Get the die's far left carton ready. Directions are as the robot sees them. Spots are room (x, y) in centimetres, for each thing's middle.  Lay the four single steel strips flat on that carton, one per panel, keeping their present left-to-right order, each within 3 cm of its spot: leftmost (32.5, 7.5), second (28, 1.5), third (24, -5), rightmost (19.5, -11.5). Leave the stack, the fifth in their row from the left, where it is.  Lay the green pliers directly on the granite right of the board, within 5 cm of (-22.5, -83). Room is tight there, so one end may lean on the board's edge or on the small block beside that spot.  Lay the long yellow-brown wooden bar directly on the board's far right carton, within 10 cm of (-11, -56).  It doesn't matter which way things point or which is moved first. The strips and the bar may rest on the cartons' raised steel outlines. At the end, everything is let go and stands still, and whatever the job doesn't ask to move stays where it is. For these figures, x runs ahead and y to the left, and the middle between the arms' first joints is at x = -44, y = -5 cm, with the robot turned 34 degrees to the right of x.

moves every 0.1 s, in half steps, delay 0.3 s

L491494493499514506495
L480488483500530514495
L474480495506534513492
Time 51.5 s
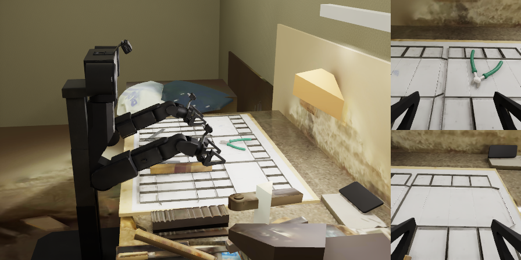C520 R527670636592537510511498401099e413681612 L512670749592537510512498401100e395681748

L476480495507534511495
L479486493506534513492
L480488495507534511495
L481490493509534511492
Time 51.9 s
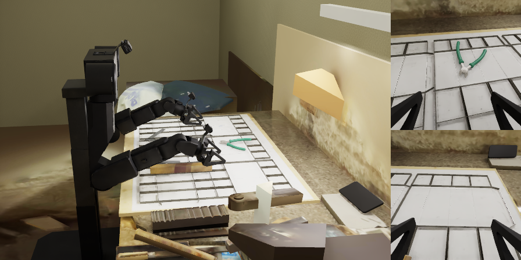C520 R527670636592537510511498401099e413681612 L508669744588546490490497401091e394679757

L479496493508534513495
L480498487508534513493
L481504489512534514495
L481506487510536513492
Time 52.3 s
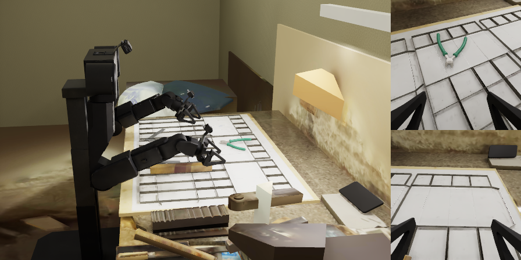C520 R527670636592537510511498401099e413681612 L503668741578555469465497406080e395673771

L481508489512534514495
L481510491514534514493
L480508487513536512495
L483508490515534510492
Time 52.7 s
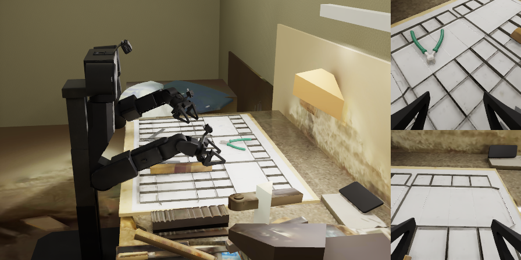C520 R527670636592537510511498401099e413681612 L498667737562563454442498419070e400667782

L483508490515534512495e541448554
L482508485513536512492e547442555
L481510493519536509495
L479512489517534508492
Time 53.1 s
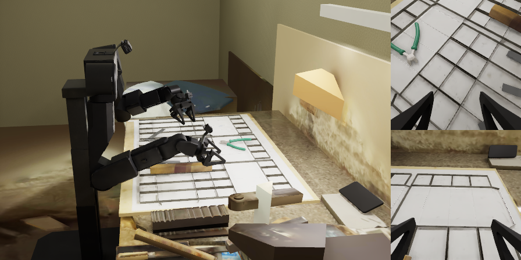C520 R527670636592537510511498401099e413681612 L493668732544572446423499436060e406659791

L480508481515536508495e552450531
L481508487515536506493e556440534
L481508493520536505495
L481510487517534506492
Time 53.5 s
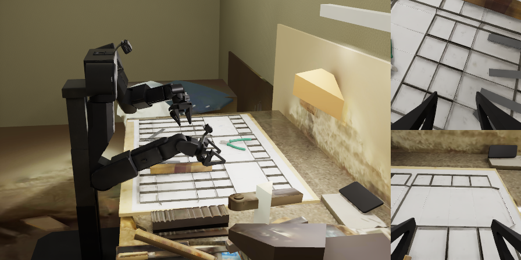C520 R527670636592537510511498401099e413681612 L488669728524579444409499459050e415651798

L479510479516536504495e559456508
L483508476514536502500e563452508
L480510487520538501500
L480508487518534500500
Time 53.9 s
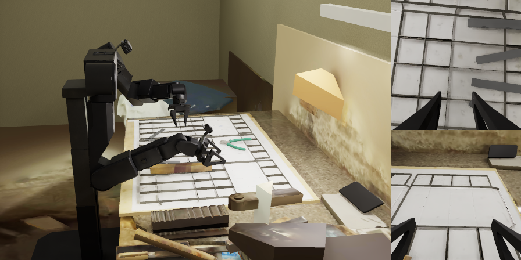C520 R527670636592537510511498401099e413681612 L483671725507586450401499484040e426642802

L481508479516536498500e558466492
L480506467512538498500e566462487
L481504475517540494500
L478508471515540494500
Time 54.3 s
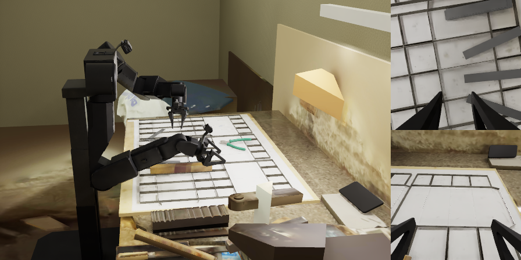C520 R527670636592537510511498401099e413681612 L478672723495592461400499509039e436634802

L474506464513540494500
L474504466513540494500e564464472
L472504466511540493500e566454471
L479504477516542486500
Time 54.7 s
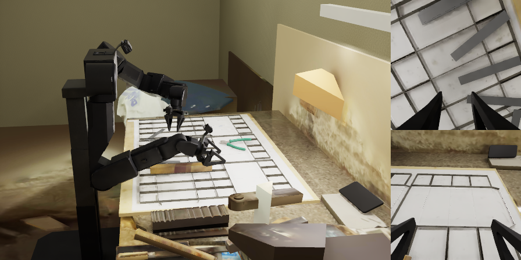C520 R527670636592537510511498401099e413681612 L474674719489596474406498535039e447629799

L474508470512542487500
L472510468510542487500
L476508471510542487500e559468453
L476508471510542487500e561460450
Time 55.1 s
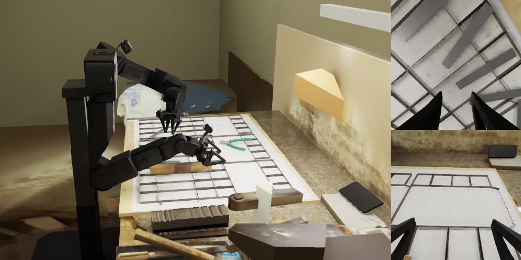C520 R527670636592537510511498401099e413681612 L469676714488598486418498557039e458623793

L477504475512542485500
L474512470508540485500
L473514472506538487500
L479510477503528492500e538476459
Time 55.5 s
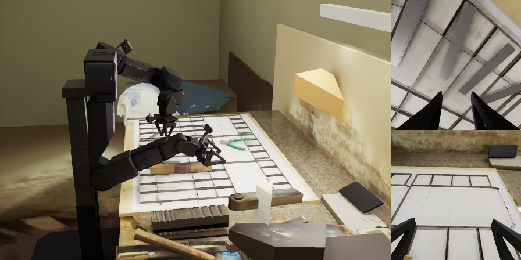C520 R527670636592537510511498401099e413681612 L465678710493600497436498577039e468619785

L484512482501520494500e533468464
L497506492503518490500
L493508489501514494500
L488512486501514496500e520486470
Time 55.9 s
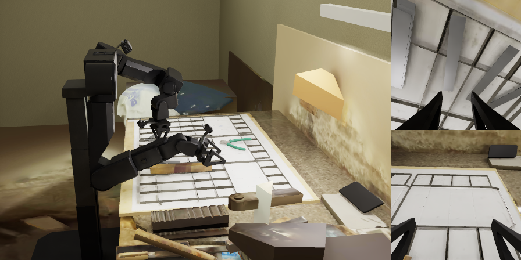C520 R527670636592537510511498401099e413681612 L460681707500600502453499588039e474619777

L486514486501514496500e525480467
L491506491503516494500
L495504489501510494500
L497502492499506496500
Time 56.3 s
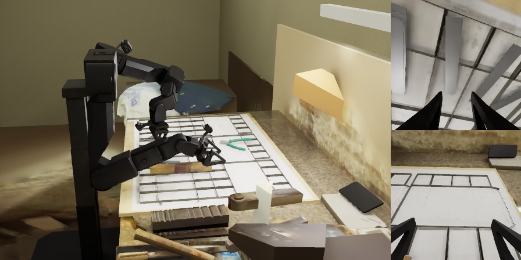C520 R527670636592537510511498401099e413681612 L459684706503600503460499592039e477616773

L499500492e510490487
L497500492e510490489
L501498496500506498500
L501496492
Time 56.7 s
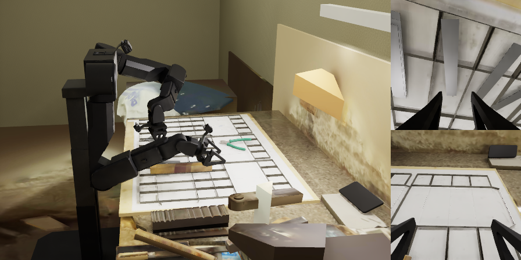C520 R527670636592537510511498401099e413681612 L458685705505600503463499593039e479614770

L501498492
L501498494
hold
hold
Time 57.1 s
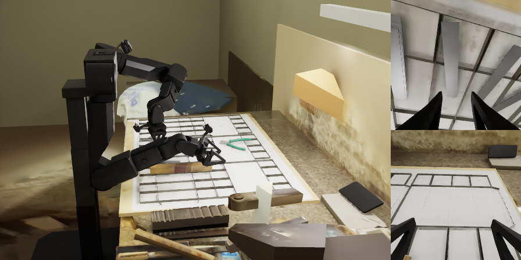C520 R527670636592537510511498401099e413681612 L458685705505600503465499594039e480613769

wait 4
L502522498
L505538495
L497544496
L501538496
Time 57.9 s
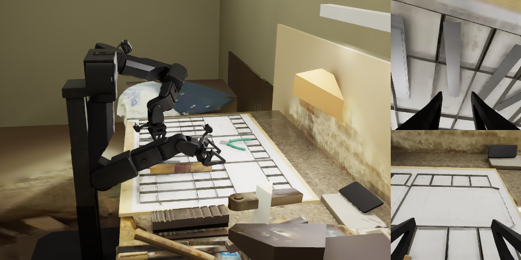C520 R527670636592537510511498401099e413681612 L459685704507600503466500594039e480614769

L504532499
L502528498
L500524500
L500518500
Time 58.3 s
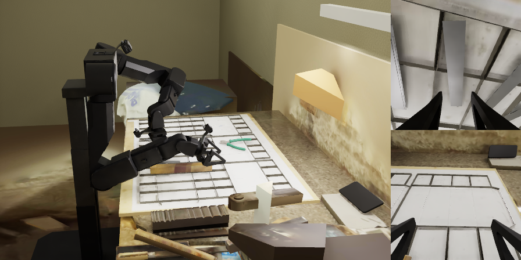C520 R527670636592537510511498401099e413681612 L459691703507600502467500594039e479619768

L500518500
L502520500
L500522500
L500518500
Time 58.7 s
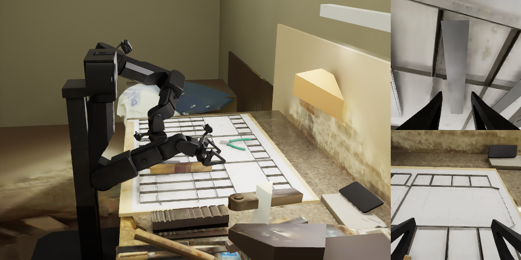C520 R527670636592537510511498401099e413681612 L459695703507600502467500594039e478622768

L500512500
L500506500
L500508500500496500462
L500508500500496502462
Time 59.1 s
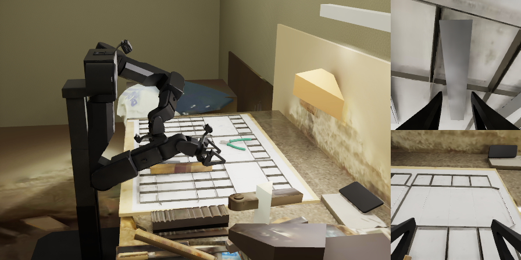C520 R527670636592537510511498401099e413681612 L459697703507600502467500594039e477623768

L497506504500498502477e502496500
L499506504500498500480e502494500
L499506508502500500480
L499506510504500501480
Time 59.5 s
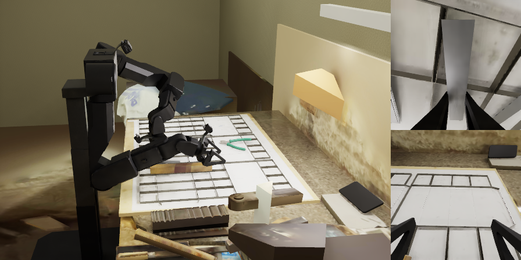C520 R527670636592537510511498401099e413681612 L459697702507600501466501594021e477624768

L499506510
L497506510
L497506510
L497506510
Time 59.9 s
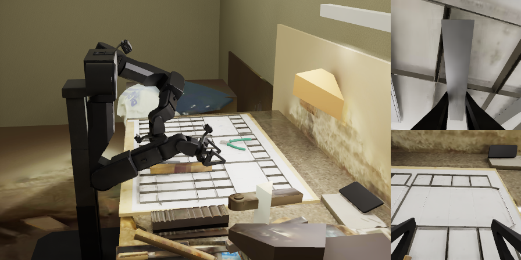C520 R527670636592537510511498401099e413681612 L459697702506600501466502594021e477623768

L497506508
L497506508
L497506508
L497506508
L497492508
L497480508
L512460518
L525444524
L539448538498504498490
L548460549
L557470554501500496490
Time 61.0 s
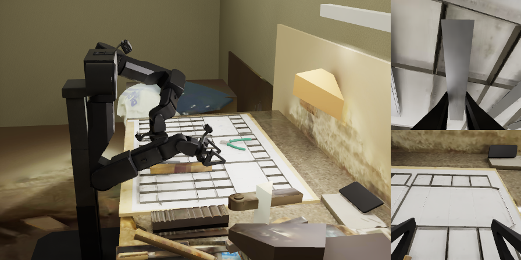C520 R527670636592537510511498401099e413681612 L461693704506600503465499594021e478619769

L560474552501502496490
L564478553
L561482555499498496490e478462545
L557486554e483454538
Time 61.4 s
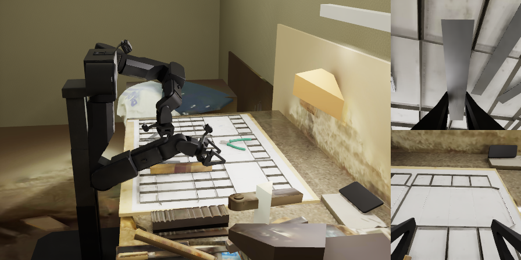C520 R527670636592537510511498401099e413681612 L468687712505600502471499596021e476612776

L553482559502502498490
L551486557502502498490
L545488556502502500490e498420516
L552490561e501412508
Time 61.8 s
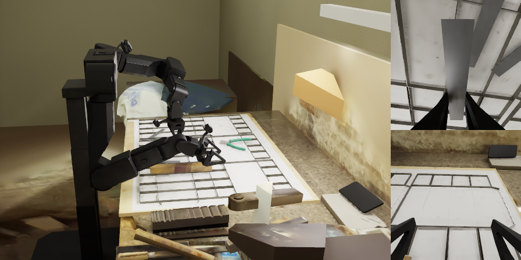C520 R527670636592537510511498401099e413681612 L481685721507600501472501596021e473605783

L557492572506502497490
L555496570
L554498568504500499490
L558498566
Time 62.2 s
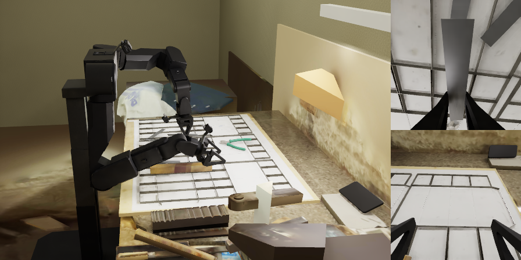C520 R527670636592537510511498401099e413681612 L491683729507600500477502597021e472593786

L556498568504498499490
L557498570504500497490e483494520
L559498570e481502524
L552504561498496500490
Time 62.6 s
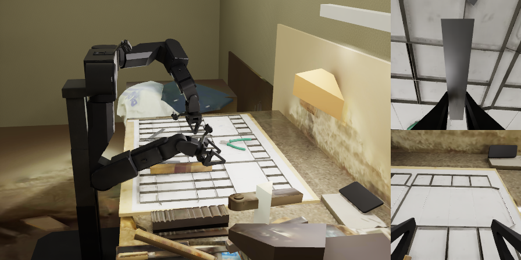C520 R527670636592537510511498401099e413681612 L501683739507600500480501598021e472585786

L555506560
L554506568502498498490
L562502567503500494490e490518515
L562502567503500496490e490526515
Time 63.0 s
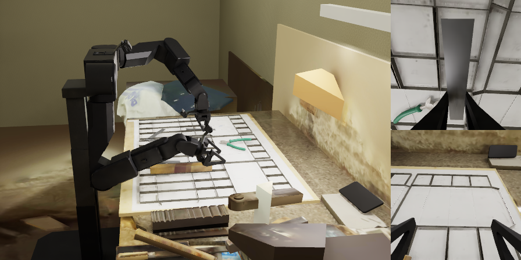C520 R527670636592537510511498401099e413681612 L512684749508600500483501599021e470585788

L553512559496496499490
L552514565502498498490
L558512566
L535510543e498526502
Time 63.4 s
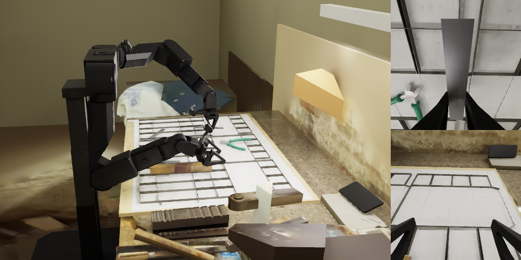C520 R527670636592537510511498401099e413681612 L523685758509600500487501599021e470588789

L528514532504500499490e500532502
L528516520
L533512539500498498490
L525502526
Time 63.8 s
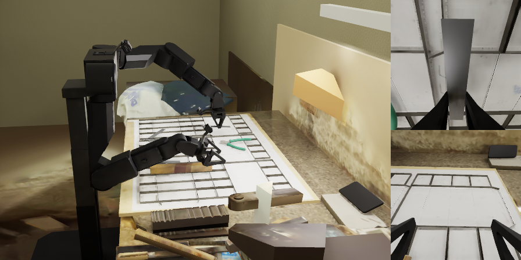C520 R527670636592537510511498401099e413681612 L531688768510600502488499599021e471591788

L519506513
L517510506
L517514508
L515508510e500520498
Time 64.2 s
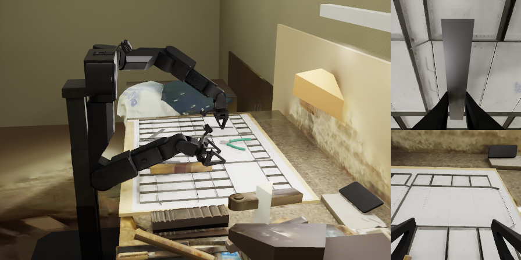C520 R527670636592537510511498401099e413681612 L536690774510599502487500599021e471595787

L511504510e498516500
L508508501
L508510503
L506514499
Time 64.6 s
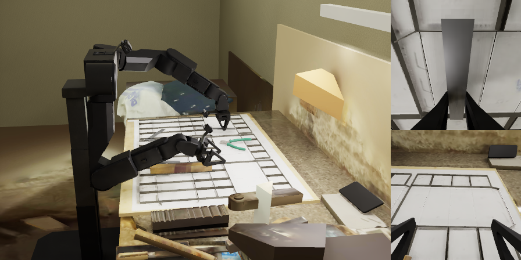C520 R527670636592537510511498401099e413681612 L538693776510599502488499599021e472598785

L504510497
L503502496
L503496496
L503496494
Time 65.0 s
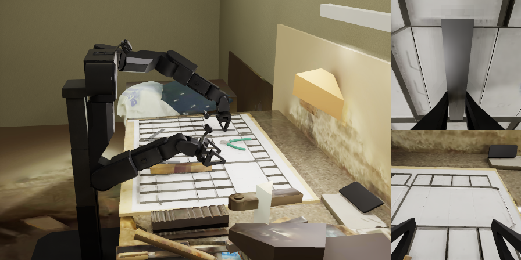C520 R527670636592537510511498401099e413681612 L539695777510599502488499599021e473600785

L503496494
L503496494
L503496496
L503498496
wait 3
L500500498500502500524
L500500498500502500524
L500500500500500500522
L500500500500500500505
hold
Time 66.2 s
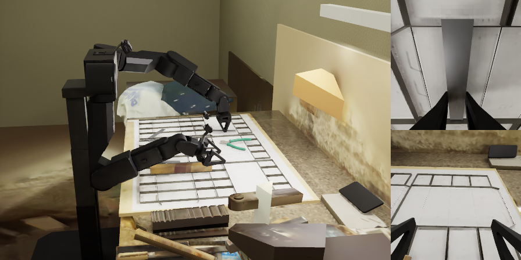C520 R527670636592537510511498401099e413681612 L539695776510599502488500599031e473600784

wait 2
L491478495
L483458490
L465448475
L448456481
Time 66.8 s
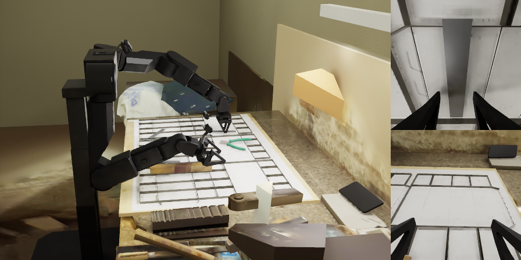C520 R527670636592537510511498401099e413681612 L539695776510599502488499599044e472600785

L432472469
L431478460497506504500
L429482456497506504500
L430484462
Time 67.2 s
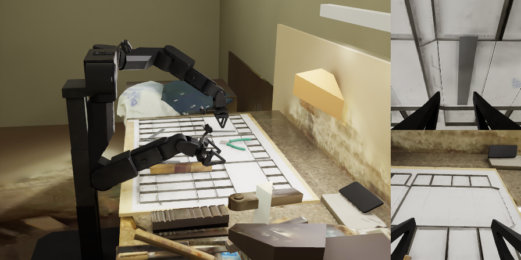C520 R527670636592537510511498401099e413681612 L534686771511599502487499599044e469594790

L426488464
L428490464498504502500
L428490462498506502500
L428490462
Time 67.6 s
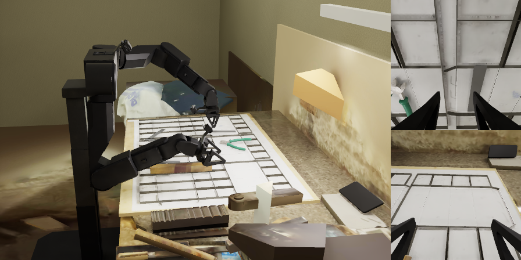C520 R527670636592537510511498401099e413681612 L522683763510599502488499599044e465591794

L431492460
L431492459496504501500
L427498460496504503500
L424502462
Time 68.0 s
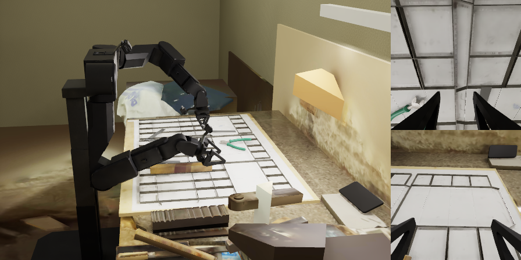C520 R527670636592537510511498401099e413681612 L509682756510599502490499599044e462590797

L426504462497502504500
L427502460497504504500
L427502460
L427502456497504504500
